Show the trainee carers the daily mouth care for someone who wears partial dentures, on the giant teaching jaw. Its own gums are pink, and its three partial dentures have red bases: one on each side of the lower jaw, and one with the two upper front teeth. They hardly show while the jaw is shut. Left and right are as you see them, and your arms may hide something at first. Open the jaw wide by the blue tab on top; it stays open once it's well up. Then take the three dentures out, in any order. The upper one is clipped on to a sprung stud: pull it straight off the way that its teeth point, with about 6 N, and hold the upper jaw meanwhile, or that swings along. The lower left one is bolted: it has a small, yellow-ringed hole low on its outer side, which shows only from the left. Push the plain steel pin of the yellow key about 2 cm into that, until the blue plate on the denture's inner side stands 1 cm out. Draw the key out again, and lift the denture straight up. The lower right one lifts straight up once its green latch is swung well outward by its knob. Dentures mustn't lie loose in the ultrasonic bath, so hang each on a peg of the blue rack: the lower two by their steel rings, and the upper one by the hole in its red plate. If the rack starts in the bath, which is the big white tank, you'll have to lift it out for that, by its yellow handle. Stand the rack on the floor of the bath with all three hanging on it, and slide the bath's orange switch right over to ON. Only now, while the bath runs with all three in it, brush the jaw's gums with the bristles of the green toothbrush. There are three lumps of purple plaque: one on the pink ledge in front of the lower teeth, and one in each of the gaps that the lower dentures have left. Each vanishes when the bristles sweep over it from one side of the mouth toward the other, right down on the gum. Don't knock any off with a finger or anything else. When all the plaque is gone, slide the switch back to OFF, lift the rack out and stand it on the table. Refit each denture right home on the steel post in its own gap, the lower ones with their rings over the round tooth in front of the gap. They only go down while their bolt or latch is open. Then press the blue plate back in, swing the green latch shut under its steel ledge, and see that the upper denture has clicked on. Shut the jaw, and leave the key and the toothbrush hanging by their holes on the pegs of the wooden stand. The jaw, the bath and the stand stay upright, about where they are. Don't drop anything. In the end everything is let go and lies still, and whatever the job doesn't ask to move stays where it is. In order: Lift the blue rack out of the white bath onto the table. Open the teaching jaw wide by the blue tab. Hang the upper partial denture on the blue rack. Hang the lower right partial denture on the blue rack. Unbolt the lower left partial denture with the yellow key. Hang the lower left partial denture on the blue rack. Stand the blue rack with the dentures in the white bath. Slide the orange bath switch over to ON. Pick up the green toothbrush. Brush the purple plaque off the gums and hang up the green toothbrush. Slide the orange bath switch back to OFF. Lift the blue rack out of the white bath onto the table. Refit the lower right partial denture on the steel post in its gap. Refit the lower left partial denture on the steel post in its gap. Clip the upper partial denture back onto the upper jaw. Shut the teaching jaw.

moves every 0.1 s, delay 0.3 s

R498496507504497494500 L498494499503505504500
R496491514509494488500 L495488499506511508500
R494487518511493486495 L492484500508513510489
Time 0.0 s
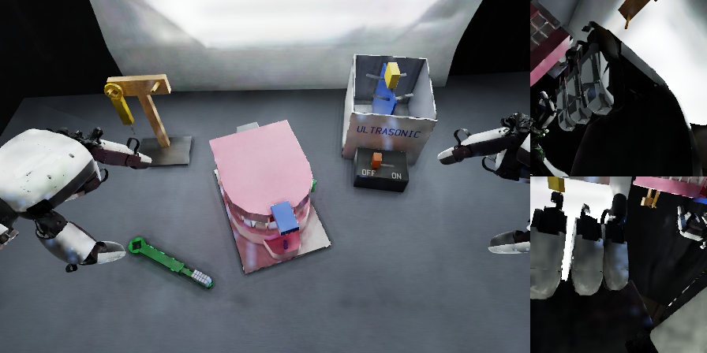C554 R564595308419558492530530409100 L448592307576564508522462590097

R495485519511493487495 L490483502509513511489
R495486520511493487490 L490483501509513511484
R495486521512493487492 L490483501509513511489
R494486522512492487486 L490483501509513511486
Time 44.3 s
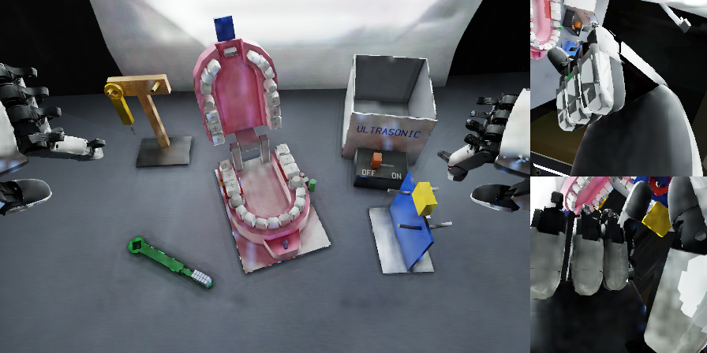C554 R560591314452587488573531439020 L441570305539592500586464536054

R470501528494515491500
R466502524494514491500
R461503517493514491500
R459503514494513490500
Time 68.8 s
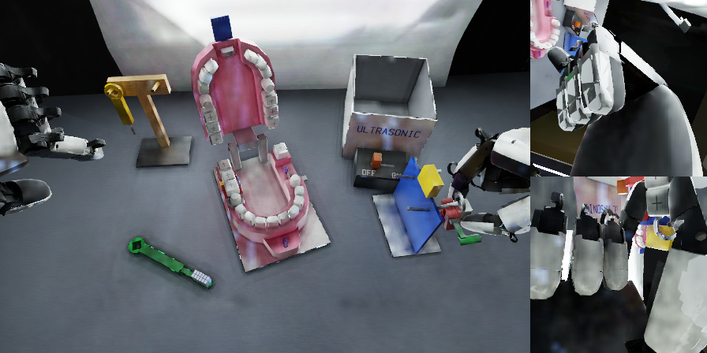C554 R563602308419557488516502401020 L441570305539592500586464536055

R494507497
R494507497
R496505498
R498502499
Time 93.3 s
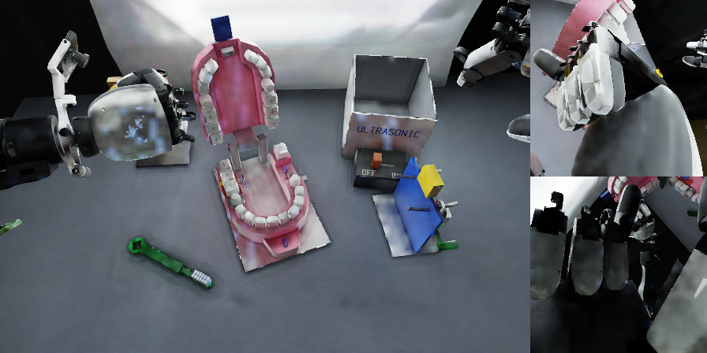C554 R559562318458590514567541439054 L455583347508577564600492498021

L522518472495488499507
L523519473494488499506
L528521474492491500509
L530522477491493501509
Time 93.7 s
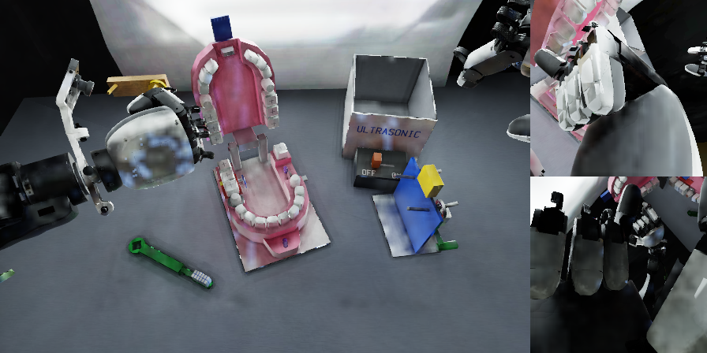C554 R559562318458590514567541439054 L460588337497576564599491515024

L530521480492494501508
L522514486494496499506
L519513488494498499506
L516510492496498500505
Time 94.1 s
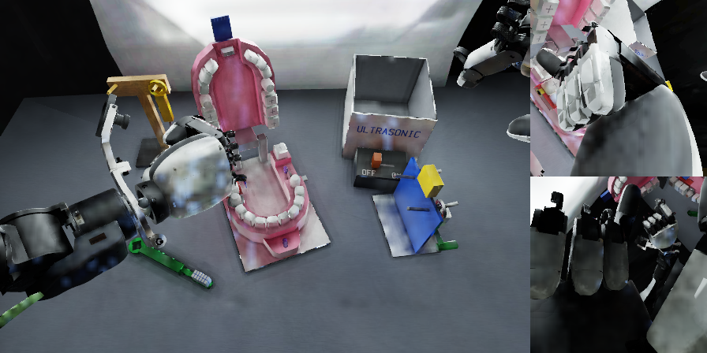C554 R559562318458590514567541439054 L469595329487581558596496527028

L516510492496498500505
L514509493496499500505
L513508493497500500500
L510506495
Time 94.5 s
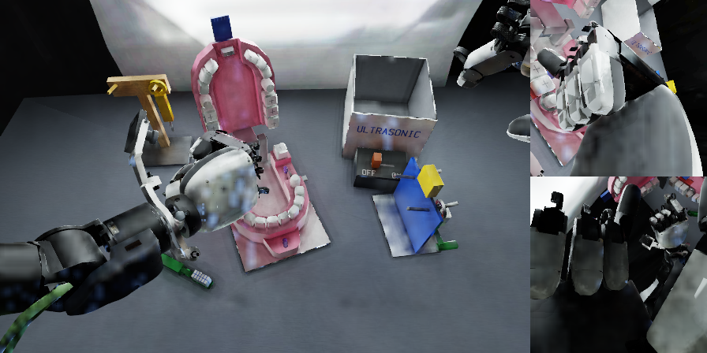C554 R559562318458590514567541439054 L475599326484583553595498531030

L509506496498499499500
L508505496497499500500
L508505496
L508504496
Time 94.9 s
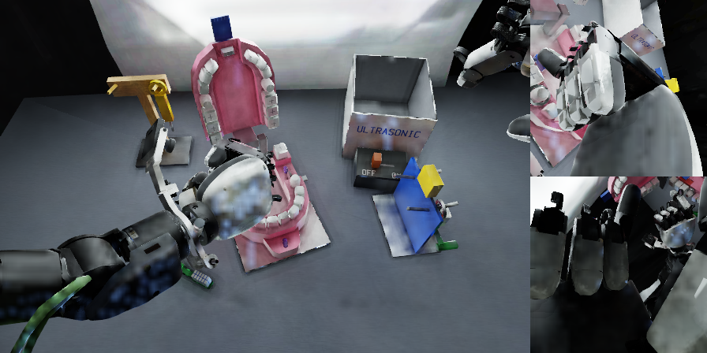C554 R559562318458590514567541439054 L478601324483585551595500532031

L505503498
L503502499
hold
hold
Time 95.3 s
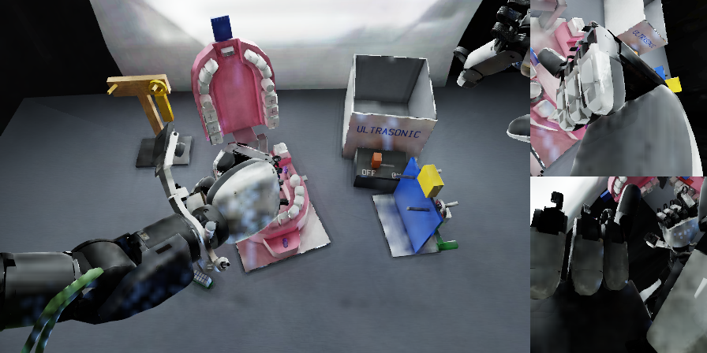C554 R559562318458590514567541439054 L480602323483585549595500532031

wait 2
L499505502
L498509505499499499500
L498510506
L499508505
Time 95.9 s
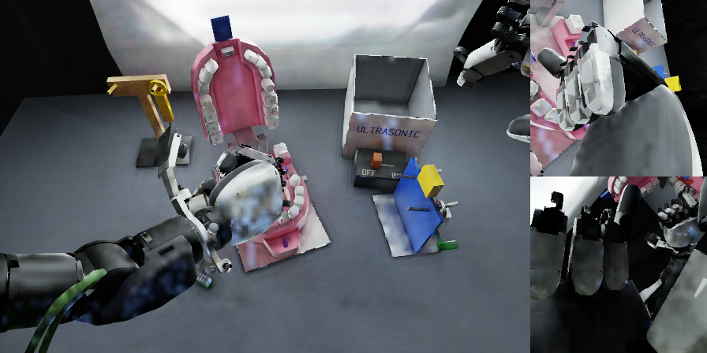C554 R559562318458590514567541439054 L481603323484586548595500532031

L500505502
L500504502
L499506503
L498507504
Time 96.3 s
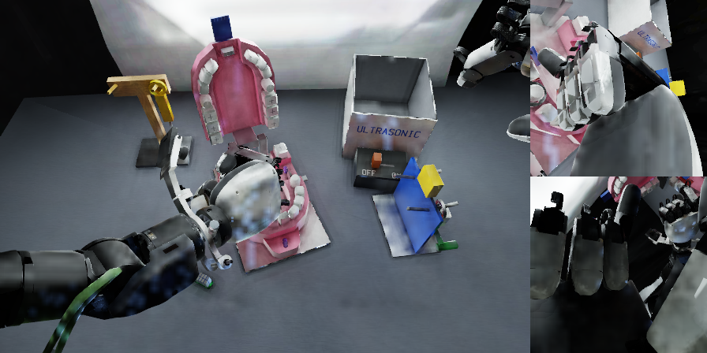C554 R559562318458590514567541439054 L480606325484587547594500533031

L498507504
L500504502500500500468
L500502501500500500468
L500500500500500500482
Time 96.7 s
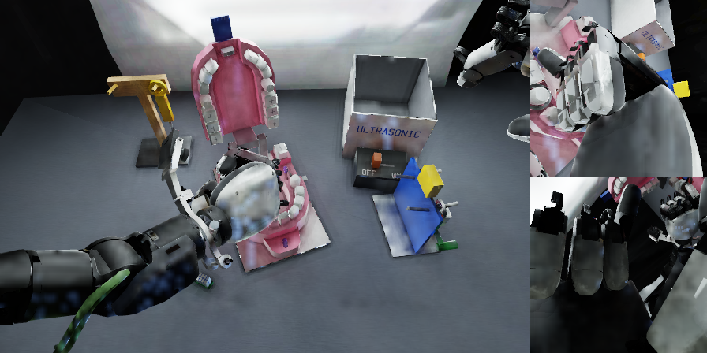C554 R559562318458590514567541439054 L480608326484587547594499533031

L500500500500500500484
L500500500500500500484
L500500500501500500484
hold
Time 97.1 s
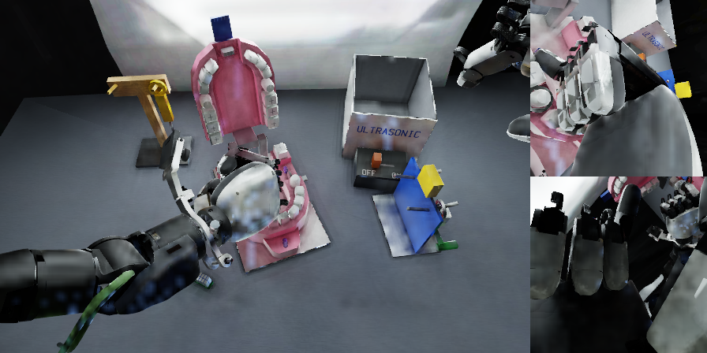C554 R559562318458590514567541439054 L480608327484586548594499533020

hold
hold
hold
L500495500
L500489500
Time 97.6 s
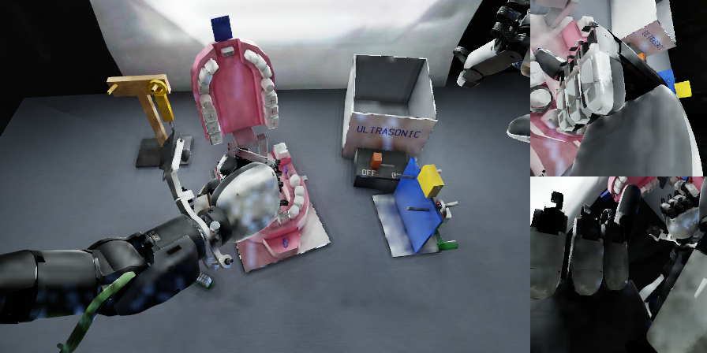C554 R559562318458590514567541439054 L480608327484586548594499533020

L499481500
L499474500
L506474498497497495490
L512476496495493490490
L518481494493491487490
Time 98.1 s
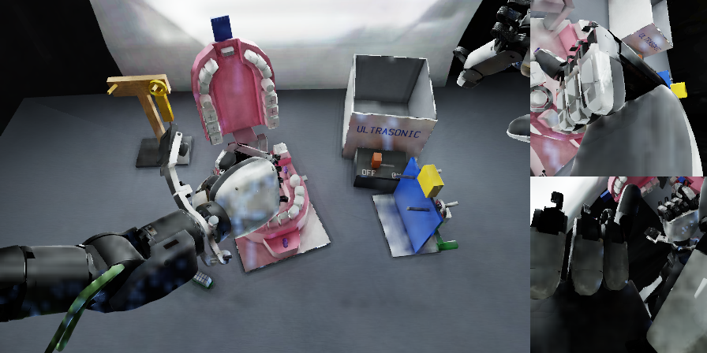C554 R559562318458590514567541439054 L480604326484587547594500533020

L522487491492490485490
L524489491492490484490
L526490490492491484490
L527491491493491484490
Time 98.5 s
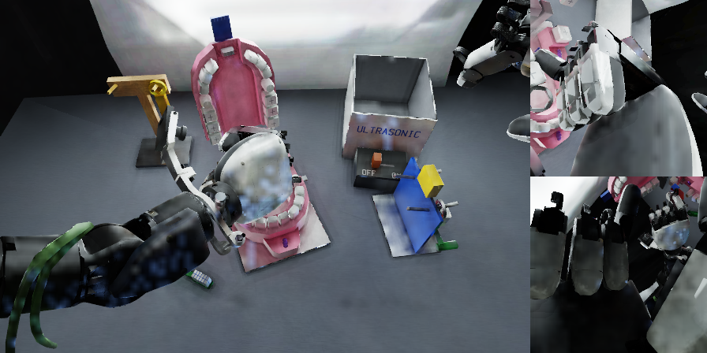C554 R559562318458590514567541439054 L485597324492592538589489544020

L526492492493490484490
L527494492493490484490
L527494491493491485490
L527496491493490485490
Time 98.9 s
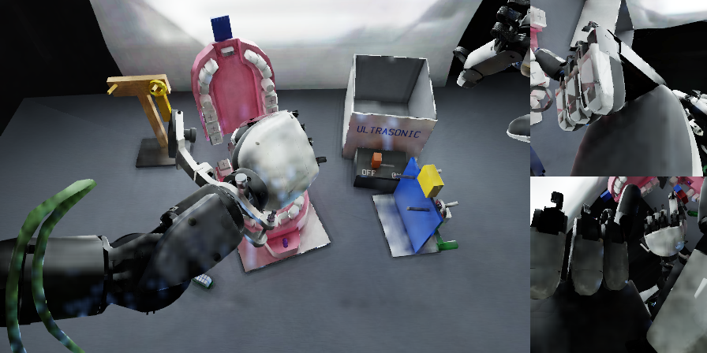C554 R559562318458590514567541439054 L494594321508596528578476558020

L527498492493490485490
L528499491493490485490
L528501491494489485490
L528503491494489486490
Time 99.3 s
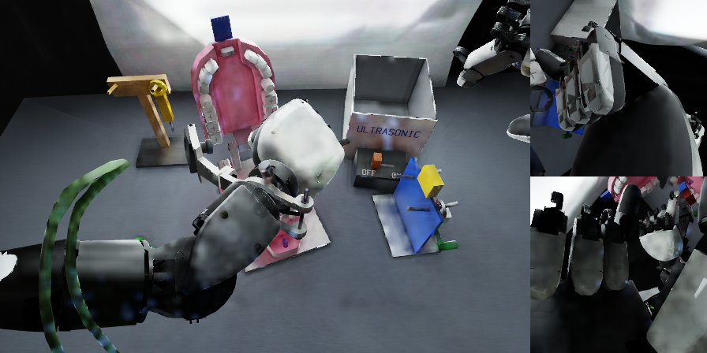C554 R559562318458590514567541439054 L503593318525595520562468572019

L528505490493489486490
L528506490493489486490
L528507490493489486490
L529508490493489486490
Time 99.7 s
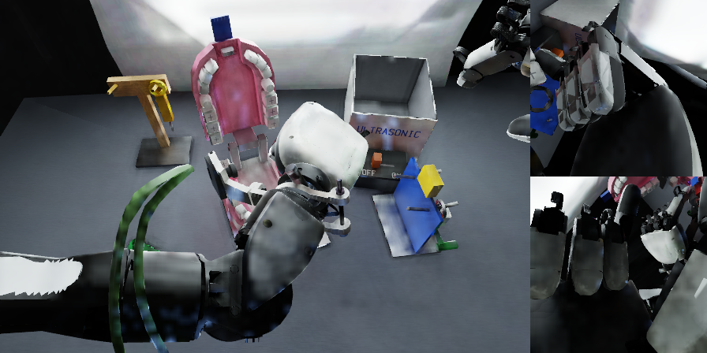C554 R559562318458590514567541439054 L513595314541590516543465583019

L528509490494490486490
L519505494497494492490
L516506494497495494490
L515507495496493492490
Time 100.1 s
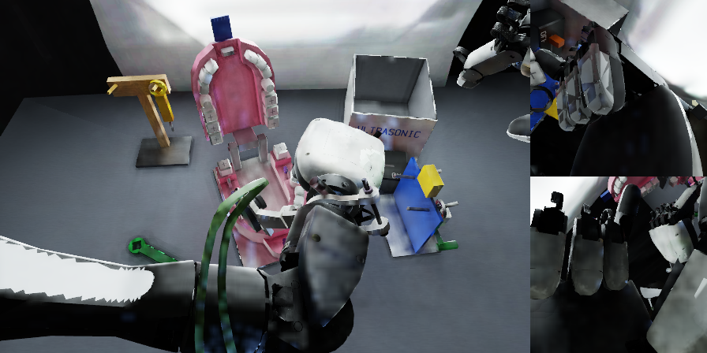C554 R559562318458590514567541439054 L523598311556581515522468592019

L513507496496493492490
L510504496498496495490
L508504497498496497490
L508503498498496496490
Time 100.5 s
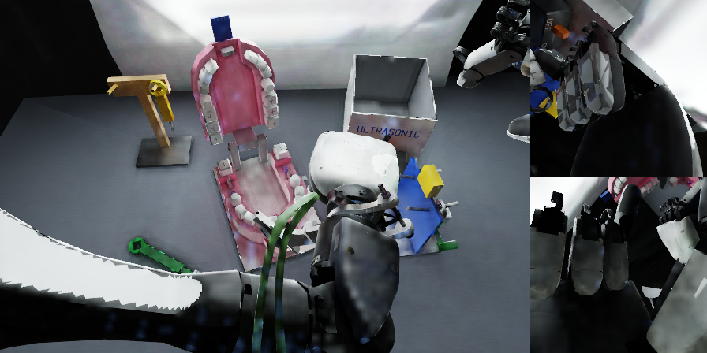C554 R559562318458590514567541439054 L529600309563576516511471595019

L508503499498496496490
L507502499499497496490
L507502499499497496490
L507502499499496496490
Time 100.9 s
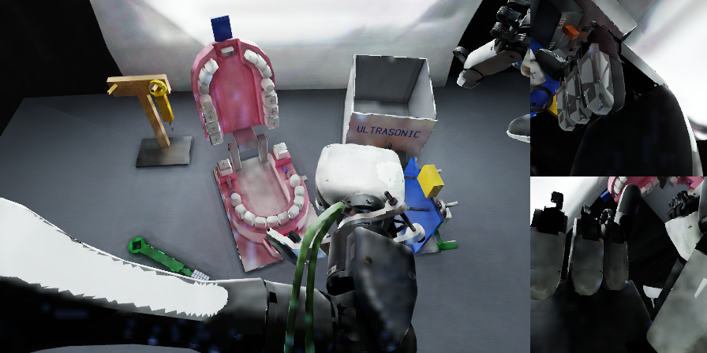C554 R559562318458590514567541439054 L531602307566573517505473596019

L505502499499497497490
L503501500
hold
hold
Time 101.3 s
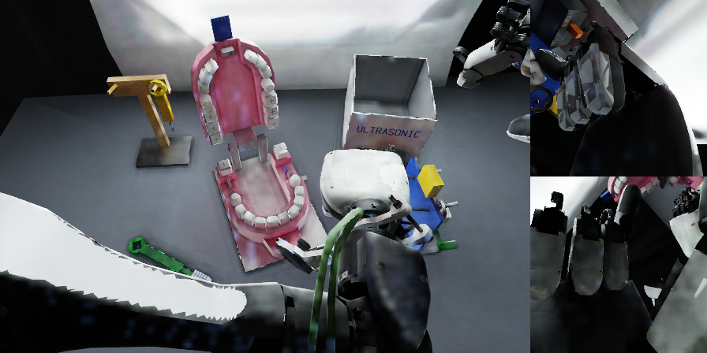C554 R559562318458590514567541439054 L534604307569570518499475597019

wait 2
L500498501500502500490
L502497502500504500490
L501497503500503500490
L500496503
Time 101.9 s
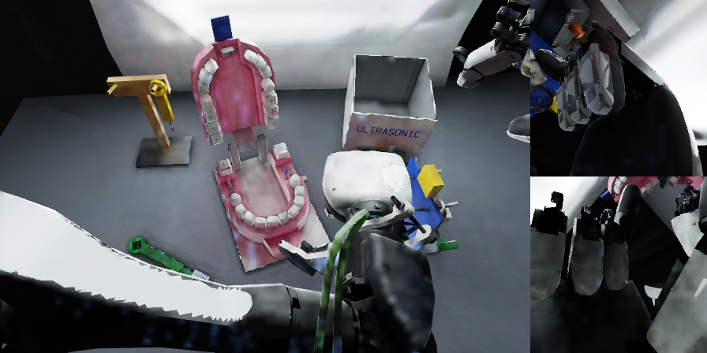C554 R559562318458590514567541439054 L534604307570570518499476597019

L500498502
hold
hold
hold
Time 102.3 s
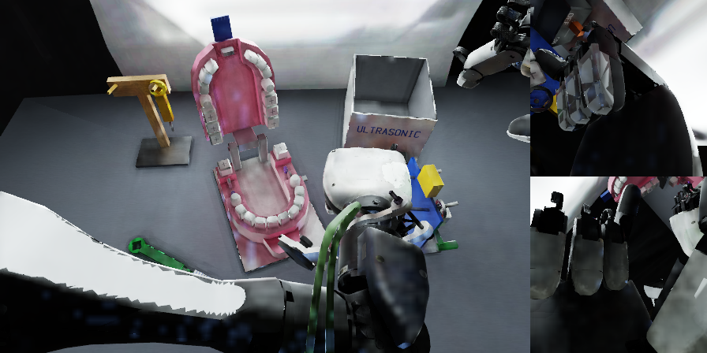C554 R559562318458590514567541439054 L535603307570570516502476597019

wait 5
L503500500
L507500500
L508501500
L508503499
L508504499
L508504499
L508504499
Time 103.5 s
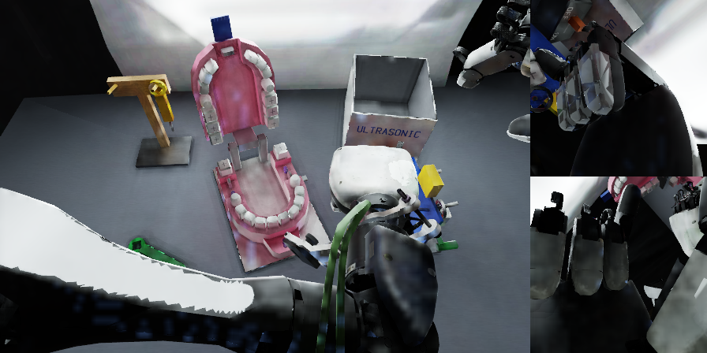C554 R559562318458590514567541439054 L537603308570569516502475597019

L506505499
L505507499
L503507499
L502504499
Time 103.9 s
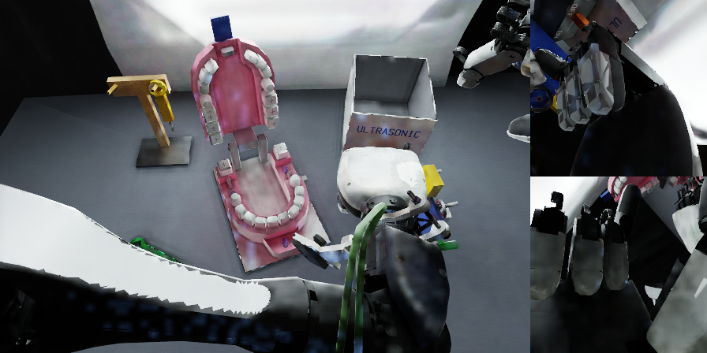C554 R559562318458590514567541439054 L539604308570570516502475597019

L501503498
L500502499
hold
hold
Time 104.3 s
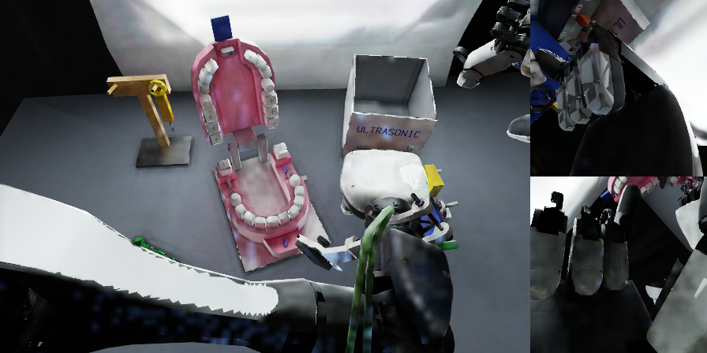C554 R559562318458590514567541439054 L540606308570570516502475597019

L500501499500500500517
L500501499500501500517
L500500499500501500514
L500500500500500500509
L499501500500500500507
L500501500500500500505
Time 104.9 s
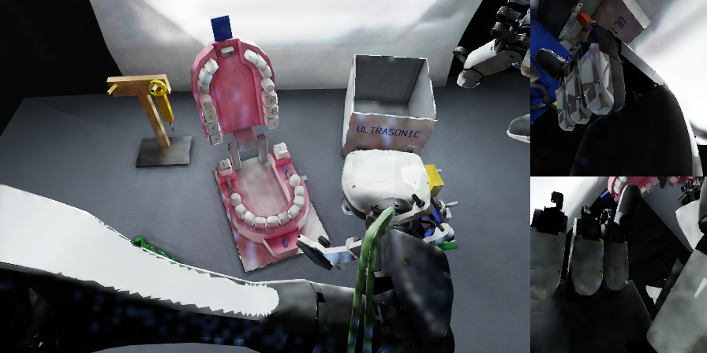C554 R559562318458590514567541439054 L541606308570569516503475597025

hold
hold
hold
hold
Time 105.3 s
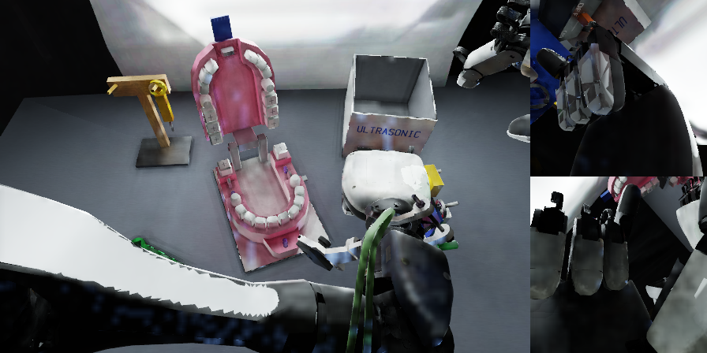C554 R559562318458590514567541439054 L541606308570569516503475597028

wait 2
R498506498505496496496 L488490498
R496512495510492491500 L477480496
R495511493505494494500 L480484499
R493509493503494496500 L475487503502502502505
R494508496506494494500 L468489501503506505505
R494511495507493493500 L460488501504507506500
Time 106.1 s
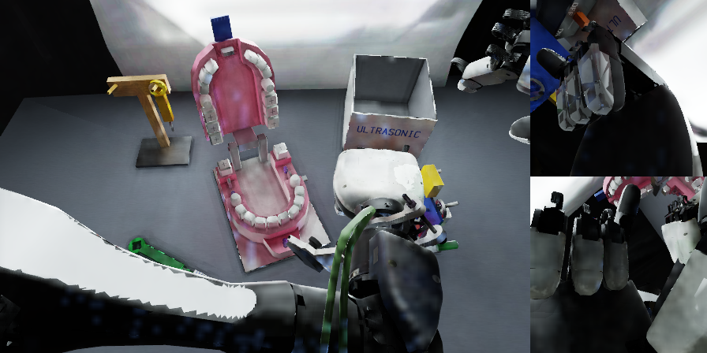C554 R559565317465592520575540447054 L536601307571569516503475597028

R494508495503495496500 L470492504503503504500
R494509494503495496492 L470492504503505503507
R495509496506494494492 L468490500504509504507
R494512494506493493495 L459489500505510505507
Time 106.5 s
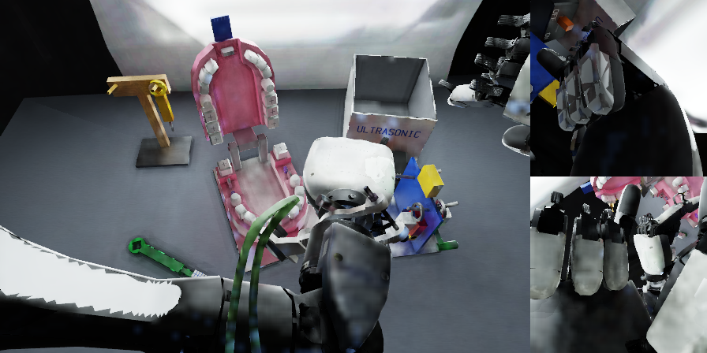C554 R558568316471592526582538456054 L525597307567573513512472595028

R494512493507493493493 L456487502505510504510
R493513493507493493494 L456485503506511504510
R493513493506493493500 L457484503507510505508
R493512493506493493493 L455485504507509506511
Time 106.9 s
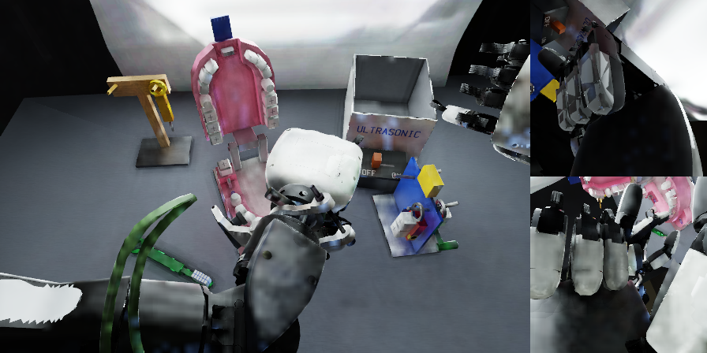C554 R557570315477592533588534466047 L516594305566574508525468591032

R494511494506493493494 L456485504507508506510
R494512493506493493500 L454485505507508506508
R495509495504495496500 L467490505505504505506
R495509495503496496495 L466491506506503507509
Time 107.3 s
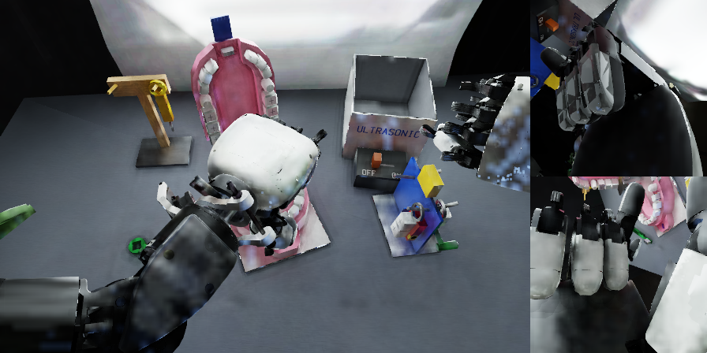C554 R556574314484590541594527477040 L503589305565576503541462583039

R495509496506494494495 L467489504505505505509
R495512494507493493500 L459488505506506507507
R496509495504496496500 L468491506505503506506
R496509495503496496500 L466491507506503507509
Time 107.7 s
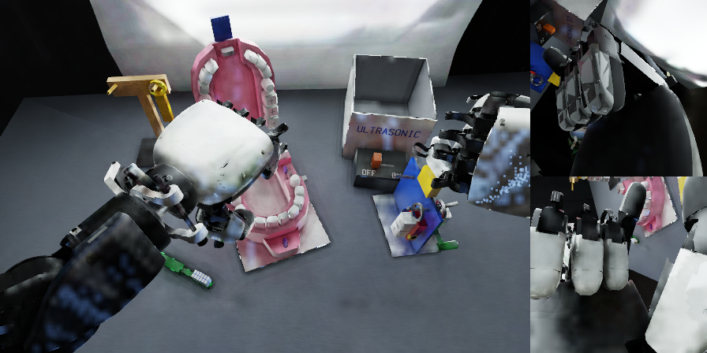C554 R554577312488586549597520488034 L490584305561579501551459575044

R496509496506494494500 L465490503505506506509
R496512495506493493500 L458488505507507508508
R497509496503496495500 L467491507506503506506
R497509497504496495500 L467491504505505506508
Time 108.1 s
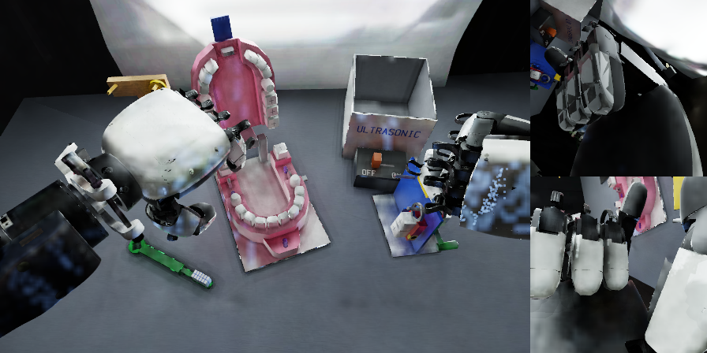C554 R552580311491583556599513497034 L480581305557582500560458568049

R496510497507494493500 L466492498503509506507
R496513495507494492500 L461491499505510508506
R498510496503497495500 L458490499505510507505
R500506498 L459490496504512507505
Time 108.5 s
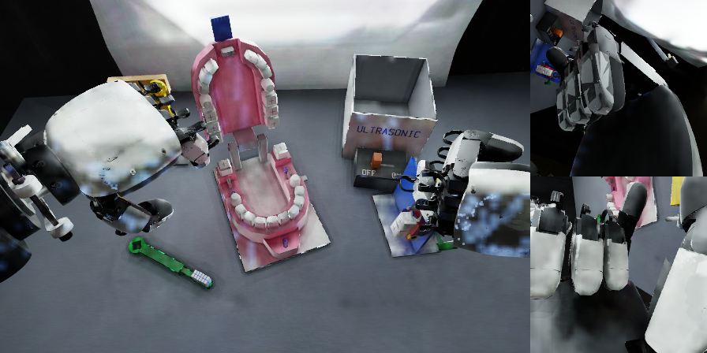C554 R551582309493578562600505505034 L468578305552586498569459559052

R500502500 L463492495503511507505
L477494499502506504500
L483493503503504502500
L484491504505503501500
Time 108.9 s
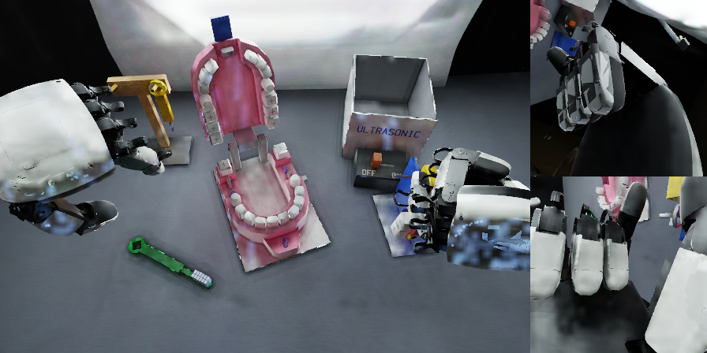C554 R550584308494576564600500508034 L454575302544589494580463547054

L484492504504503502500
L486493504503502501500
L488494504503502501500
L491496502502502501500
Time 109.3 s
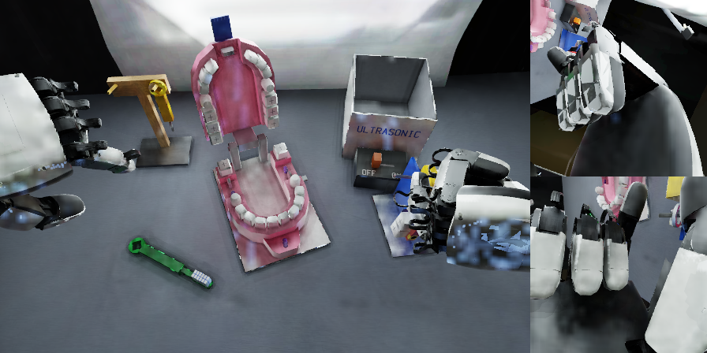C554 R550585308495576564600500508034 L448573303542591496584464541054

L493496503502501501500
L493496502502501501500
L492496502502501500500
L493496502502501500500
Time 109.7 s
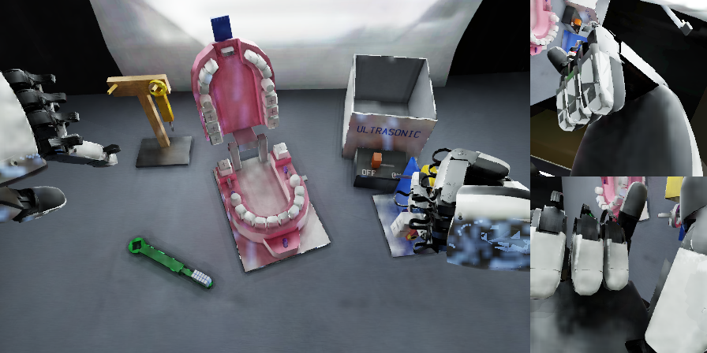C554 R550585308495576564600500508034 L444571304540591497585464538054

L496497502
hold
hold
hold
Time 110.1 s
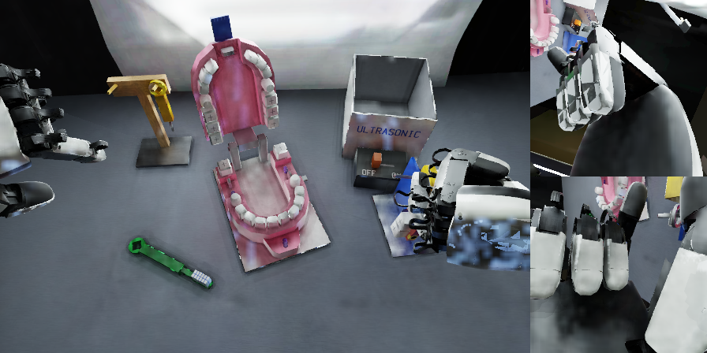C554 R550585308495576564600500508034 L441570304540592499586463536054

R500505503
R500509506
R499510507500499500500
R499509505
R499505503
